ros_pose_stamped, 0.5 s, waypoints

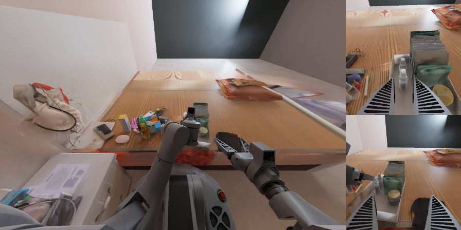R 336 -257 216, 93 0 -37, 1 -100 1, 119. L 533 -87 151, 77 -15 -62, -18 -98 1, 41. Base. Camera 46 27 643, 75 0 -66, 0 -100 0
right_pose: {position: {x: 0.3360, y: -0.2575, z: 0.2158}, orientation: {x: 0.827, y: 0.004, z: 0.563, w: 0.001}}
right_gripper: {position: 0.1189}
left_pose: {position: {x: 0.5333, y: -0.0867, z: 0.1510}, orientation: {x: 0.895, y: -0.080, z: 0.436, w: 0.042}}
left_gripper: {position: 0.0412}
base: {forward: 0.0000, left: 0.0000, turn_left: 0.000}

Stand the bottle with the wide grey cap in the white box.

right_pose: {position: {x: 0.3360, y: -0.2575, z: 0.2157}, orientation: {x: 0.827, y: 0.004, z: 0.563, w: 0.001}}
right_gripper: {position: 0.1188}
left_pose: {position: {x: 0.5051, y: 0.0176, z: 0.1280}, orientation: {x: 0.896, y: -0.077, z: 0.436, w: 0.038}}
left_gripper: {position: 0.0426}
base: {forward: 0.0000, left: 0.0001, turn_left: 0.000}
